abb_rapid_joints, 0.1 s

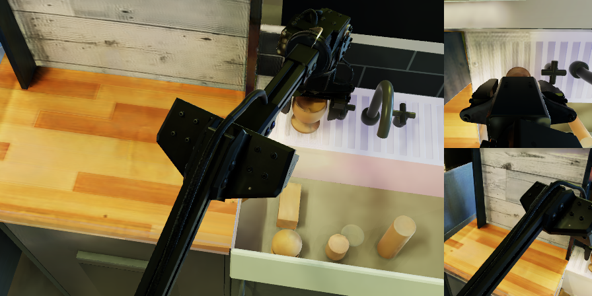R joints -17 59 -40 3 70 -21, 452 -137 130, 1 2 -100, 5 -100 -2, 55. Camera 3 -103 764, 49 10 -87, 20 -98 0
MoveAbsJ [-17.1,58.6,-39.7,2.7,70.0,-20.6], vmax, fine, tool0;
g_MoveTo 55.2;

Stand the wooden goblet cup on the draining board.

MoveAbsJ [-17.2,58.3,-40.3,2.6,70.6,-21.1], vmax, fine, tool0;
g_MoveTo 56.0;
